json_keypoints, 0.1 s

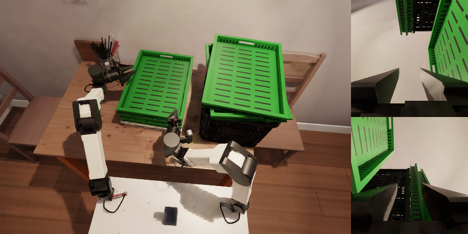R 325 12 254, 100 -7 0, 0 3 100, 37. L 576 258 262, 49 -87 4, 1 -4 -100, 36. Camera -177 -16 1004, 54 3 -84, 8 -100 2
{"right": {"points": [205.7, 20.2, 253.0, 325.5, 11.3, 225.3, 325.4, 12.9, 281.9]}, "left": {"points": [517.6, 362.6, 256.5, 576.5, 256.8, 233.9, 575.7, 259.1, 289.6]}}

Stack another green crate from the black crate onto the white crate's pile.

{"right": {"points": [203.2, -2.3, 275.5, 323.0, -9.6, 247.2, 323.0, -8.2, 304.2]}, "left": {"points": [516.1, 330.8, 275.7, 575.5, 225.1, 252.9, 574.2, 227.5, 309.9]}}
